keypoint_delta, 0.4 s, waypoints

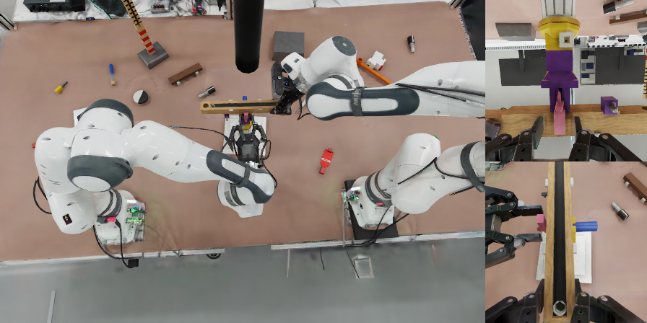R 110 886 478, -41 91 -1, -3 -1 100, 34. L 10 894 435, -4 -1 100, -100 -1 -4, 39. Camera 1164, 0 96 29, 100 0 0

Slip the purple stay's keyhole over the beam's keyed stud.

R500500500499500534501501466 L493506466458505494526505503
